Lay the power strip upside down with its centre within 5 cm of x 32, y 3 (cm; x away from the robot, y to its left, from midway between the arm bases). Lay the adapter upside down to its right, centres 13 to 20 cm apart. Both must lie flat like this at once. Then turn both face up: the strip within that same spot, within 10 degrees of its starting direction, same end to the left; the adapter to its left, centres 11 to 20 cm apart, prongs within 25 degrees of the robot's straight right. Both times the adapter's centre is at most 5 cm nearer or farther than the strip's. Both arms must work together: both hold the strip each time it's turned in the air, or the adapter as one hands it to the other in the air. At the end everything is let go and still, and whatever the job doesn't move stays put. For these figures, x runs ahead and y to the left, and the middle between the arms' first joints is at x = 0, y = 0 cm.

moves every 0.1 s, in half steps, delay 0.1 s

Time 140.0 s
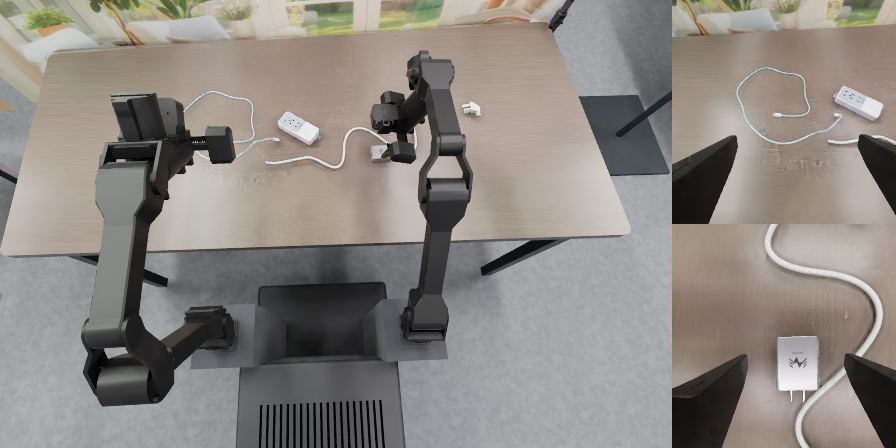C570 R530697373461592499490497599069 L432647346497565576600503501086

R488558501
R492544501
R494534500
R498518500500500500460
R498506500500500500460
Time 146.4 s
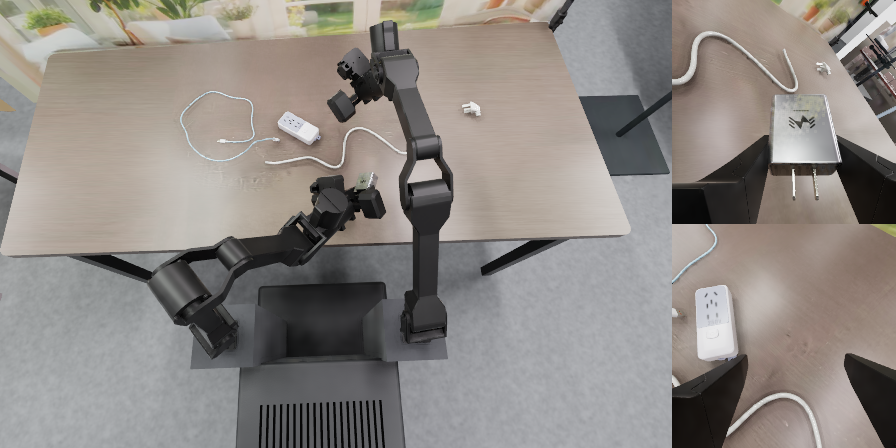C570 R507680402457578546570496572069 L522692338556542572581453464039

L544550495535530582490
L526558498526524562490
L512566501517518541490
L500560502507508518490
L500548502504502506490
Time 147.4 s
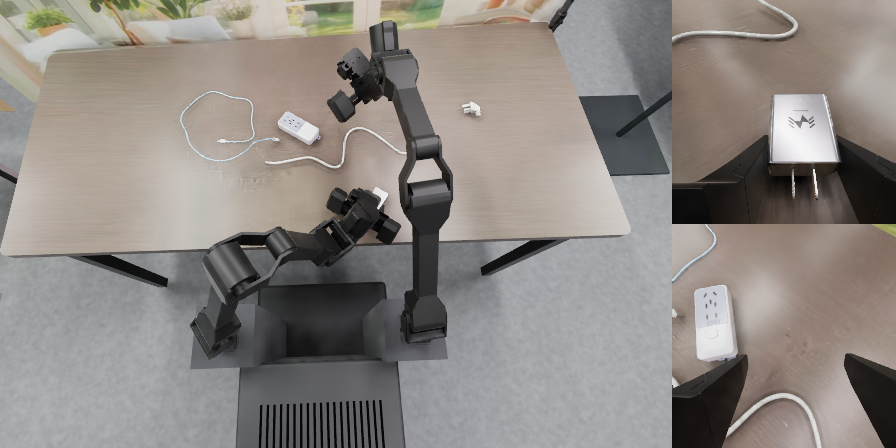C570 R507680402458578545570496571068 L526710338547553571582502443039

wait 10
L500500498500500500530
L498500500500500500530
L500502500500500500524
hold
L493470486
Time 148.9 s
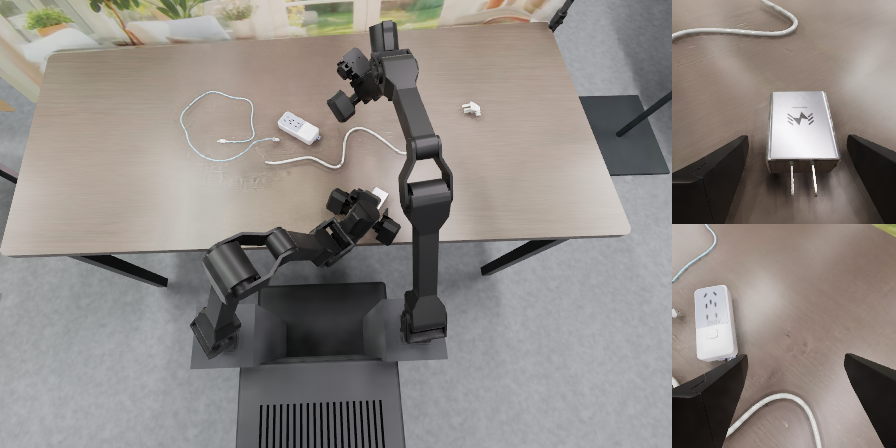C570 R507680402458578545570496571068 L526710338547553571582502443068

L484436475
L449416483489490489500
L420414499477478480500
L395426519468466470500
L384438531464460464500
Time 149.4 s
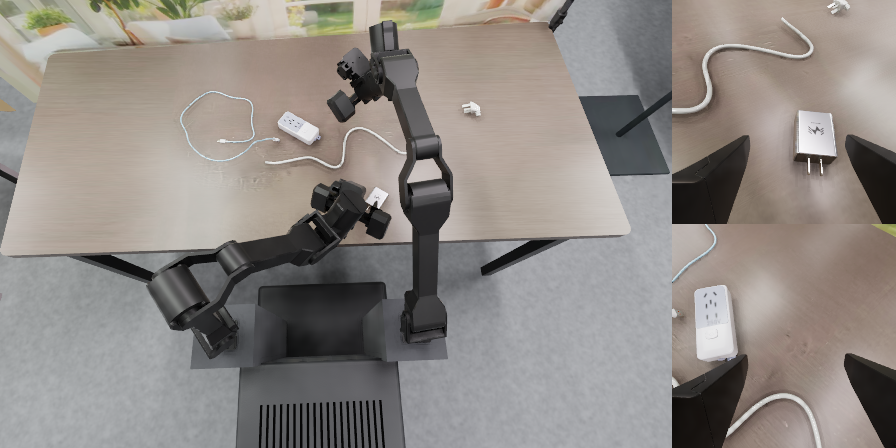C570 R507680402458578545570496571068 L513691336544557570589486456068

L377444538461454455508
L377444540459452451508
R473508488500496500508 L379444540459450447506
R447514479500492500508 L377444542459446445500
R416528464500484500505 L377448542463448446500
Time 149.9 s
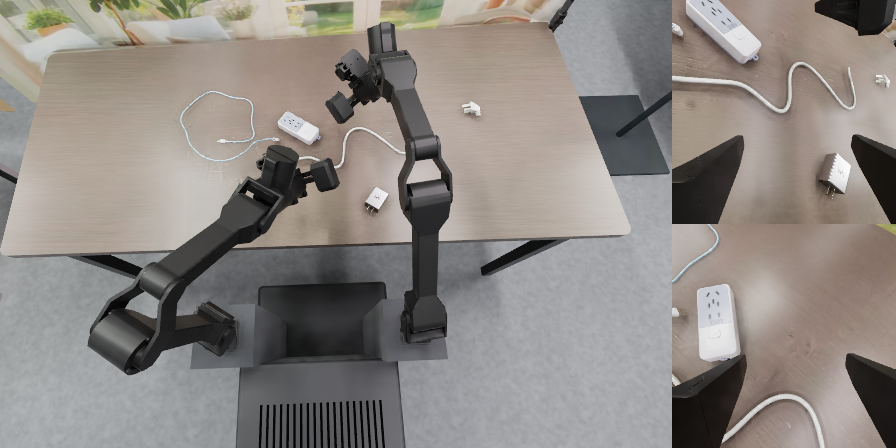C570 R502682400456578544568497573077 L484676346539563567581441508077

R402530460500478500500 L379446542467448446500
R406530460500478500500 L385450541475456454500
R414528464500482500500 L395450535481464461500
R443536480500488500500 L414460530486474471500
R464540496500492500500 L430468526491482479500
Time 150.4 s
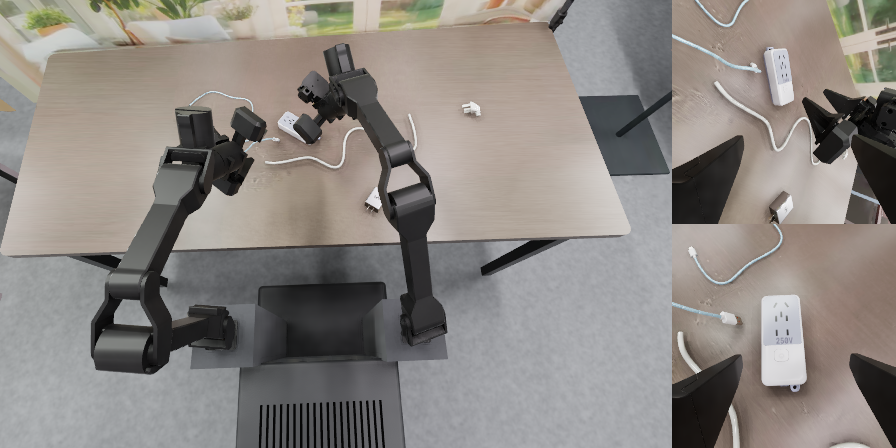C570 R481689391450578537555496583076 L457663356537563568543423547077

R488528501 L465484514497492490500
R498508502 L488494505
hold
hold
hold
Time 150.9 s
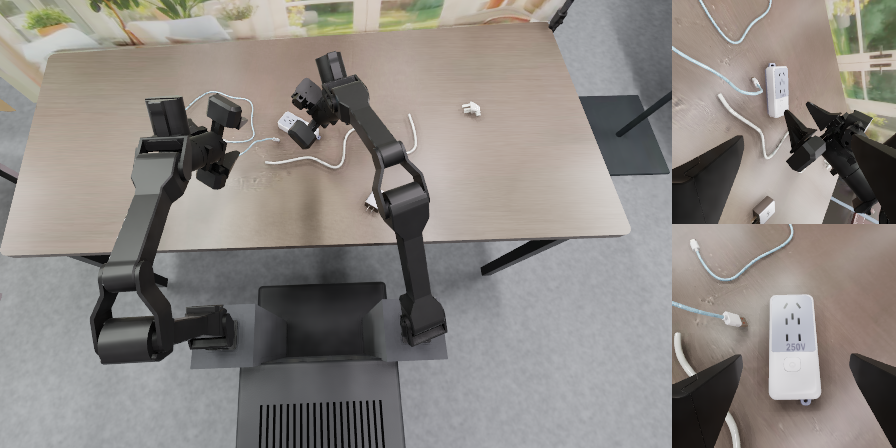C570 R480692391450578536555497584076 L453661357538562568538422550077

hold
R494524504
R486546507
R483558511
R485558511
R489544511
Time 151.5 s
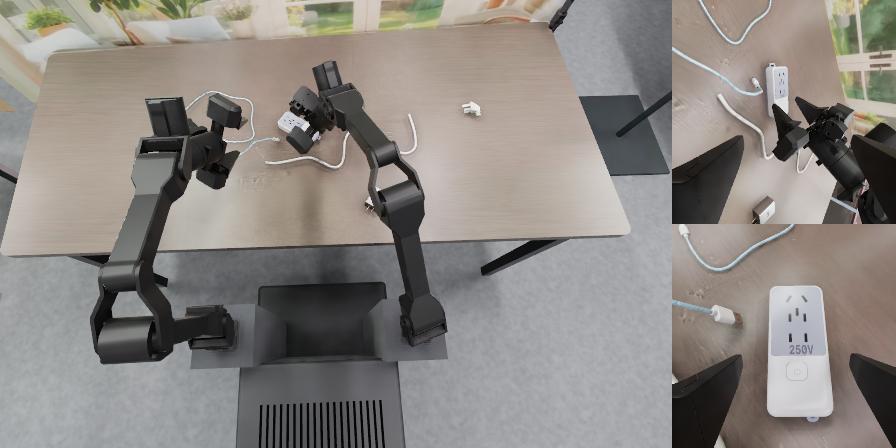C570 R477702393449578536554497584076 L453661358538562569538422549077

R491534507
R498516504500500500460
R500504502500500500460
R500500500500500500471
R500500502500500500487
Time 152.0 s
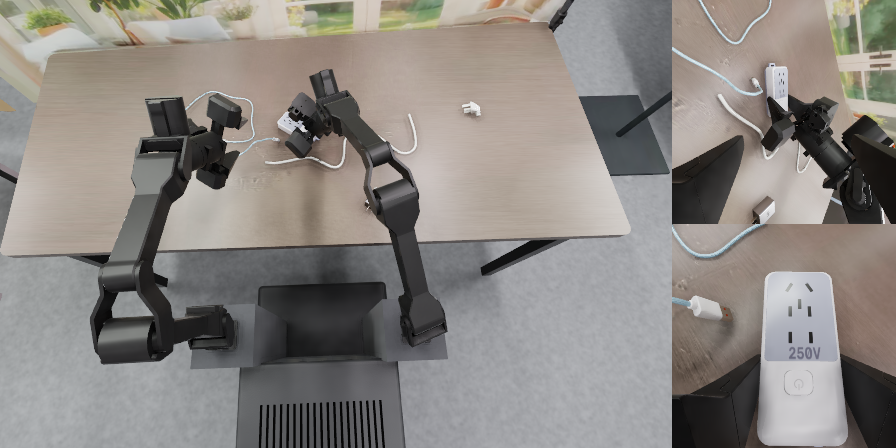C570 R476707393449578536554497584046 L453661358538562569538422549077

R500500500500500500488
R500500500500500500488
R500466498500504502490
R502428498500506504490
R505410482492530526490
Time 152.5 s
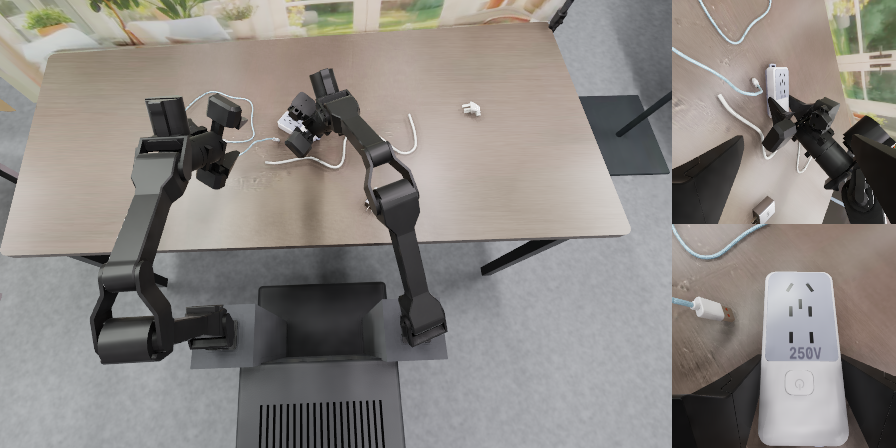C570 R476702393450579536556498583045 L453661358538562569538422549077

R508406468487554545490
R511434447478566563490
R514448437473564568490
R514456433471560576490
R514458437469556580490
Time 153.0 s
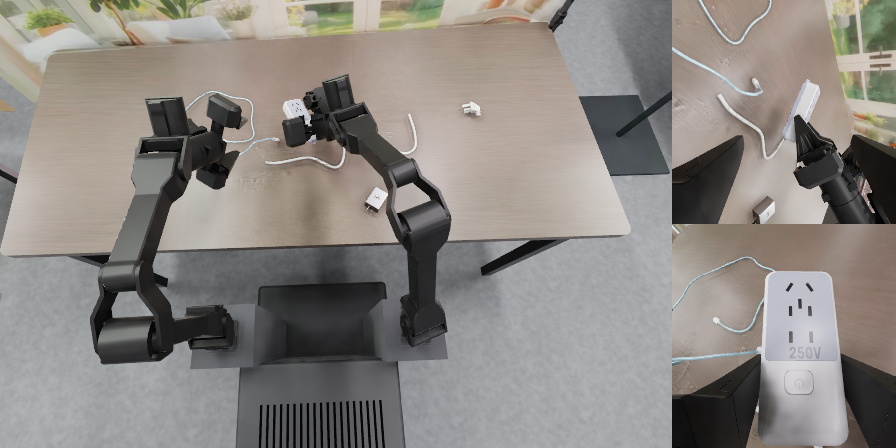C570 R479684382440558554580544541045 L453661358538562569538422549077

R514462437466548584490
R516462437466542588490
R514464435462532592490 L527502492498506500500
R514462437462526592490 L551502483498512500500
R514460433460516592490 L582500475500524502500
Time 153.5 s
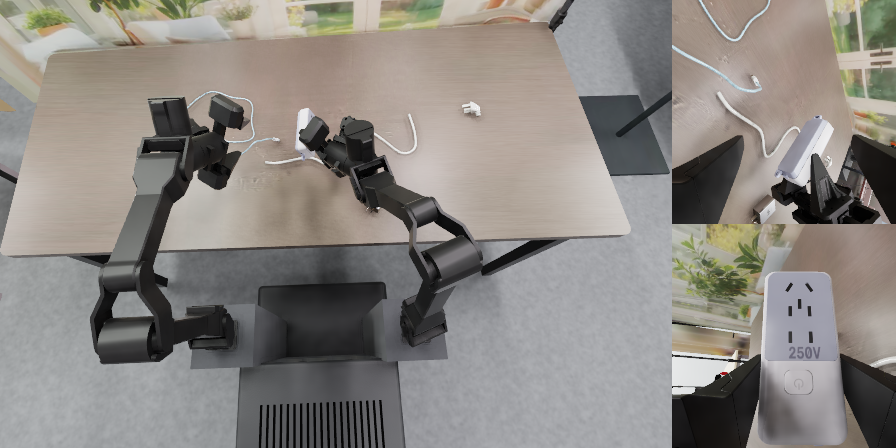C570 R483674367430526566530595494045 L458661356541563567540422548077

R517462429460510594490 L596498470502530502500
R517462429462502586490 L592500470500530502500
R517464429465496578490 L584500473500528500500
R516466435474494560490 L565498480500520498500
R514470441479494549490 L553500483500514498500
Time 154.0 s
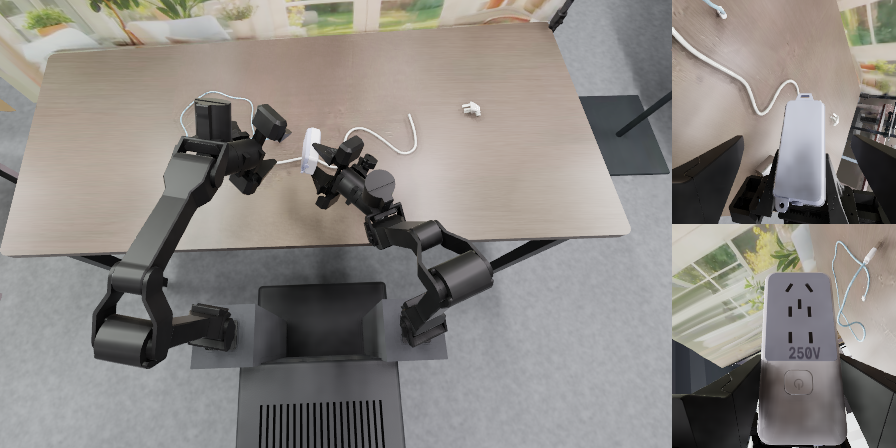C570 R488664351426495567463586465045 L478662349555563555551423538077

R506482468490496525490 L529500492500506498500
R503494490497498508490 L510500499
R500496500
hold
hold
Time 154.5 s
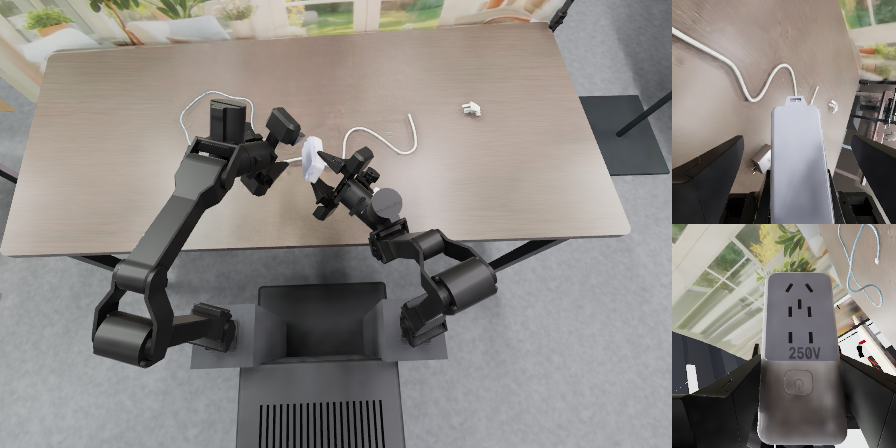C570 R489662347426490566454580461045 L482661348556562554551422536077

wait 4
L522514505498502498500
L543532511498504494500
L547532513498504494500
L537528510498502494500
L520514505498500498460
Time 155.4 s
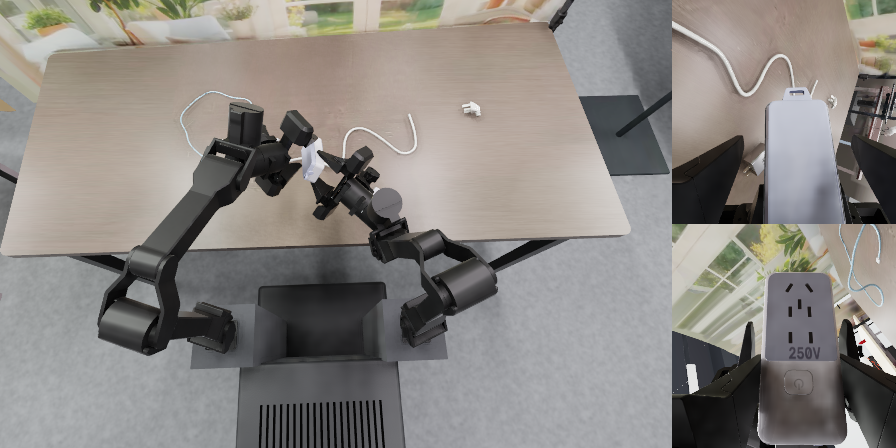C570 R489662347426490566454580461045 L489667350560561552549421536077

L506506500498500500460
L498500500500500500470
L498500500500500500486
L500500500500500500487
L500500500500500500487
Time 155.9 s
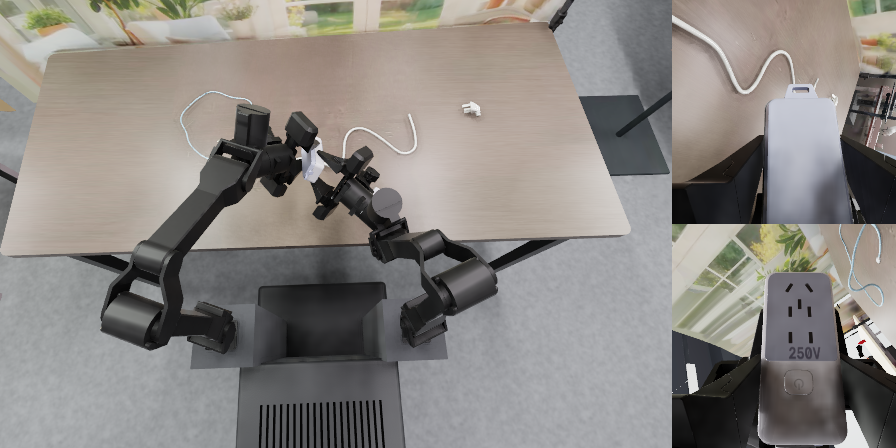C570 R489662347426490566454580461045 L490668350560561552549421537047

R500500500500500500532
R500502500498500500532
R500500500500500500524
hold
R540514495498510498500 L476496492504502504490
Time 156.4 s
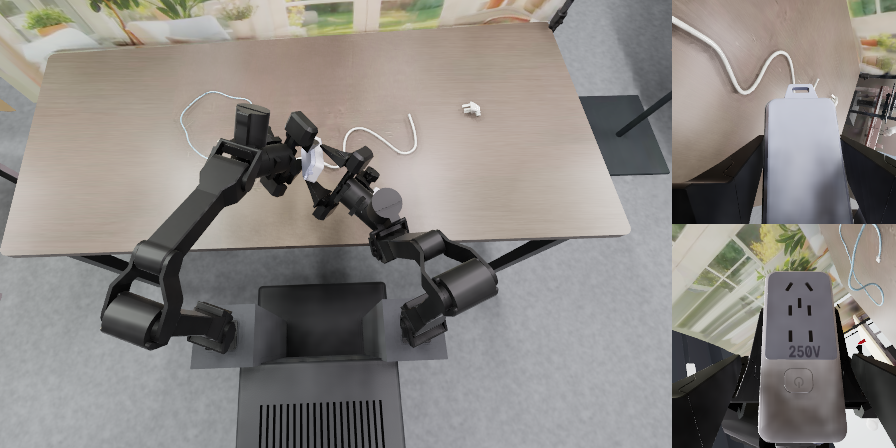C570 R489662347426489566454580462076 L490668351560561552548421537047

R581528487498520496500 L455490483505502508490
R590518500497526478500 L473532478526522536490
R575498517498524464500 L503578478546544561490
R565494524495522454500 L517594479553556578490
R561492522493518453500 L517582485551554579490
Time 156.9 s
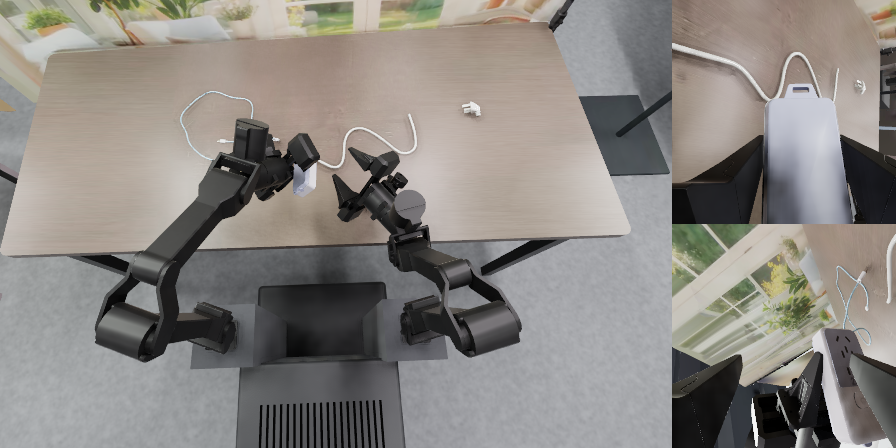C570 R508664348439505579466588467076 L486680345551567554579439501047

R561486524491514449500 L515576489547554579490
R562490526488512445500 L515580489545556577490
R570486529482508443500 L507586492534546562490
R576486531480504443500 L502588498523534546490
R586482534475500446500 L500572500509516521490
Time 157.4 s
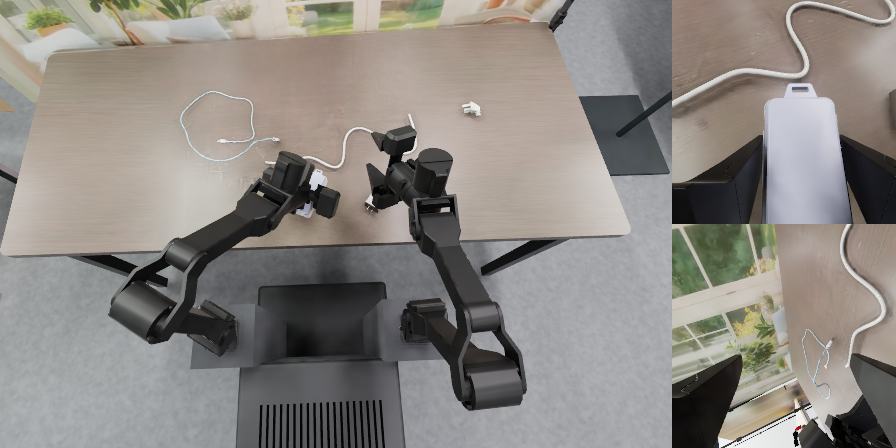C570 R524661355456541580506590457076 L487701343534574558588497453047

R588484534473498450500 L502554500504504506490
R580482533478498463500 L502526500
R570488529482496473500 L500508500
R541494517489498485500
R514496505
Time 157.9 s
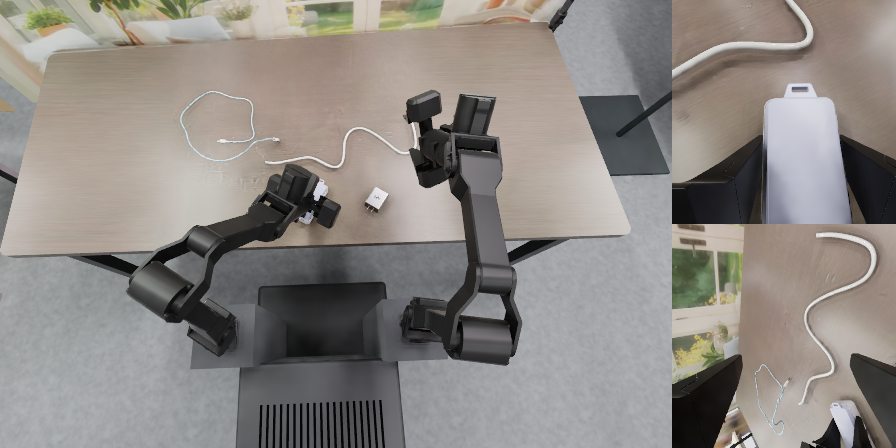C570 R542658362469566569533575443076 L487708343534574559587500450047

hold
hold
hold
hold
L500500500500500500531
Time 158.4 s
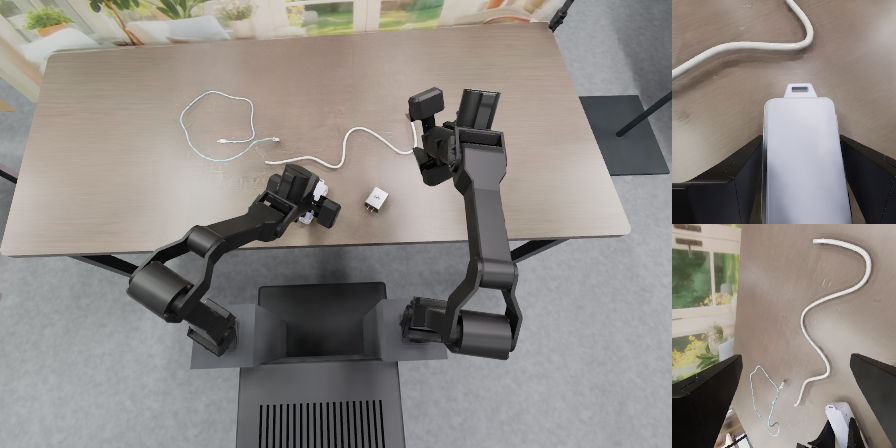C570 R541658362469566569533575443076 L487708343534574559587500450047

L500500500500500500531
L500500500500500500524
hold
L493468490
L487434479
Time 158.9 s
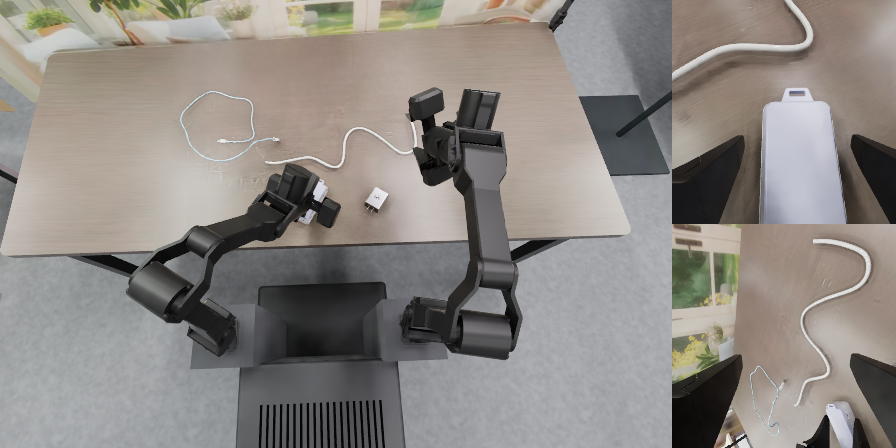C570 R541658362469566569533575443076 L487705343534573559587500450076

L520416467508504499500
L555420459514506497500
L603454461521508491492
L628486468523506487492
L628506472519506487500
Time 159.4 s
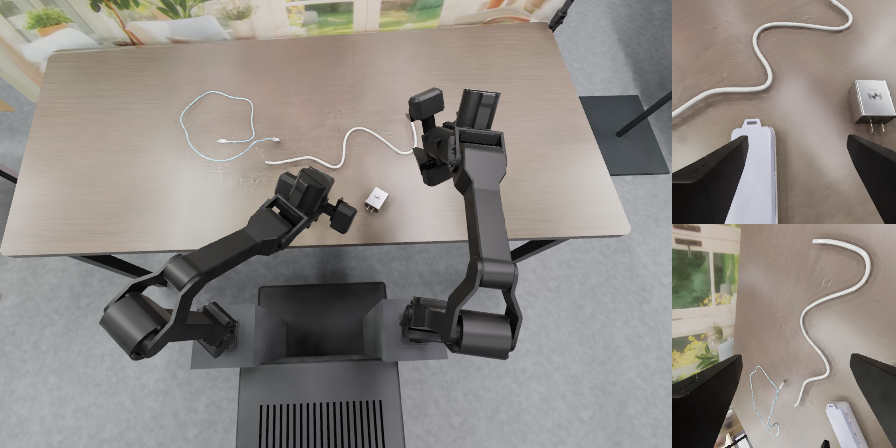C570 R541658362469566569533575442076 L504692335540564566584503446064

L618504478517506485500
L585514489511504489500
L560524498507504492500
L528518504
L510506501
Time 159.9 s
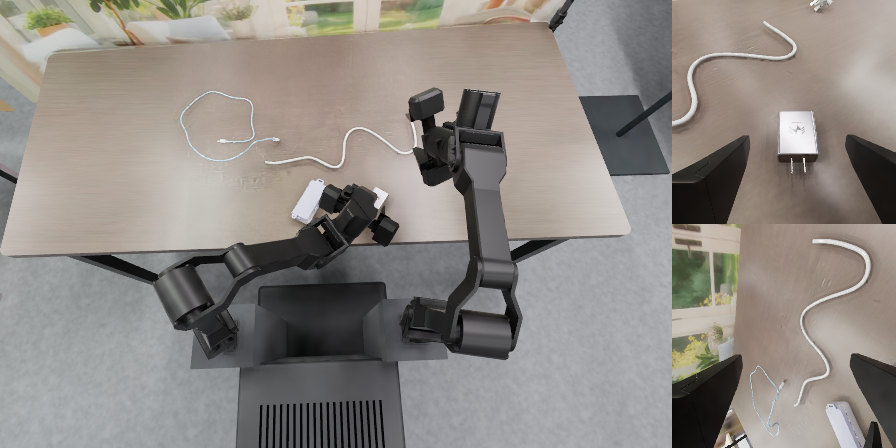C570 R541658362469566569533575442076 L523696333547554570582502443069

hold
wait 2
L503522508
L509544517
L513554521
L515552521
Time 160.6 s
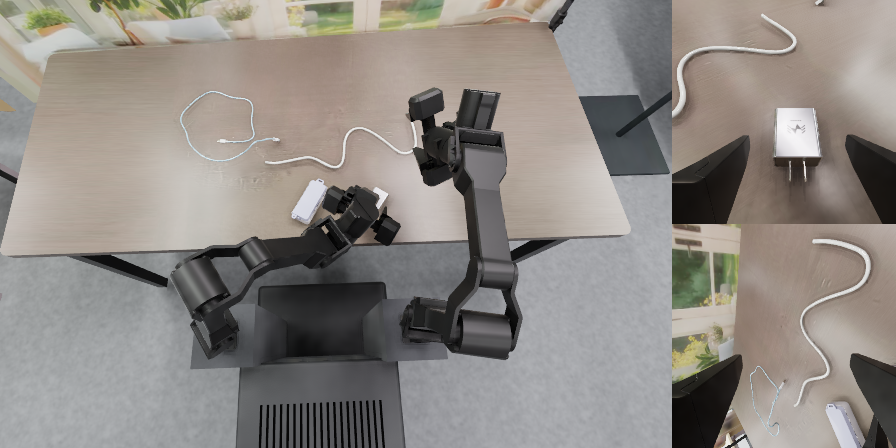C570 R541658362469566569533575442076 L524703335547554570583501444069

L511542517
L509530513
L506514506500500500460
L502504504502500500460
L500500500500500500470
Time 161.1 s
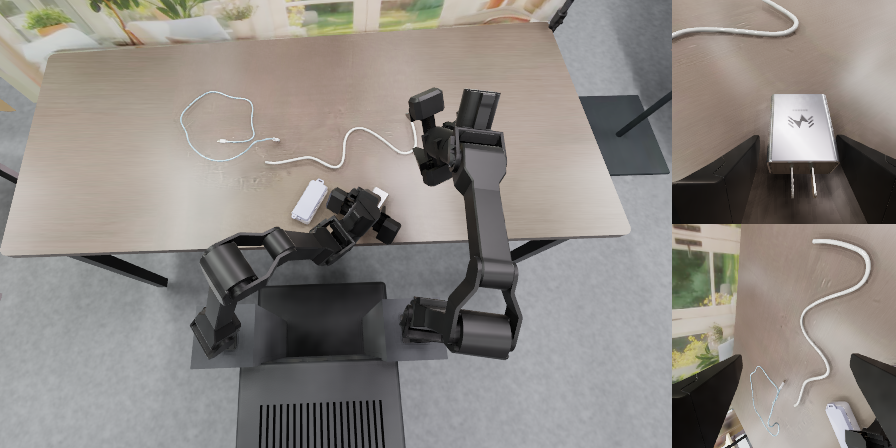C570 R541658362469566569533575442076 L526709338547554570583501444040

L500502498500500500485
L500500500500500500486
L498502500500500500486
L500466498498500498490
L498432498496498494490
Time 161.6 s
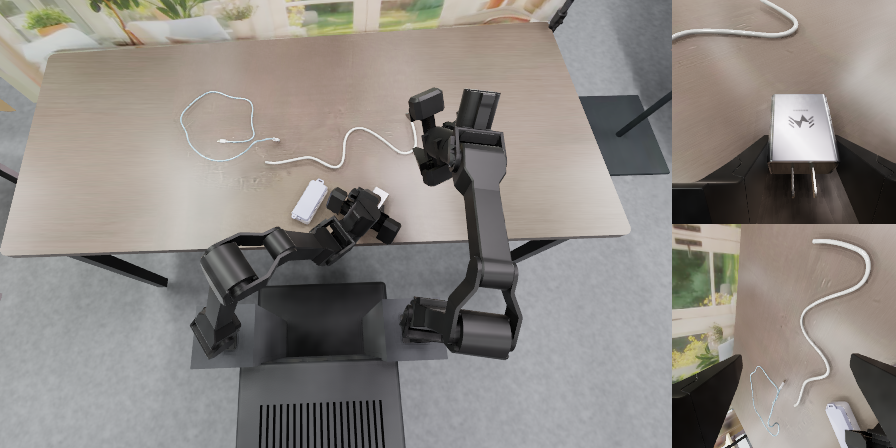C570 R541658362469566569533575442076 L526708338547554570582502443039

L486414501485482459490
L474414504471468426490
L460434505462466409490
L451446507462468407490
R472500494500494500492 L445456506460472407490
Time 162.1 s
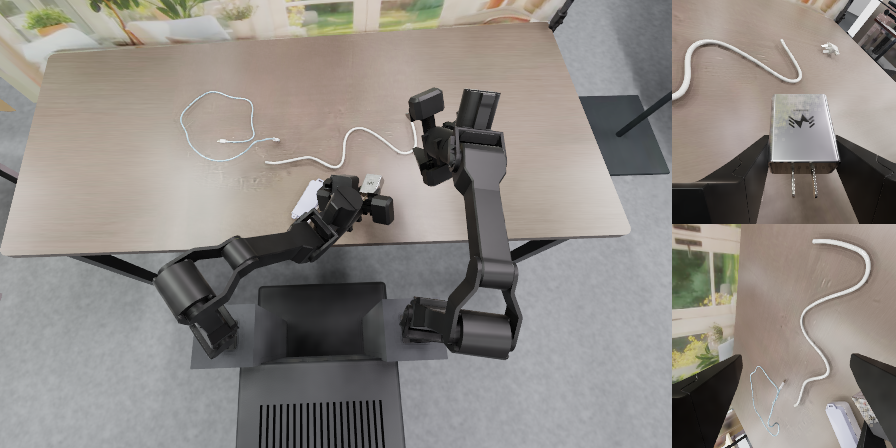C570 R541658362469566569533575442076 L521689338557540572577444470039

R445498484500488500492 L447456507460476405490
R411500474500476500500 L447458507458482405490
R396500469500468500500 L447458507460486405490
R386502467500462498500 L441456508458492405490
R386498465502460498500 L437454508458496403490
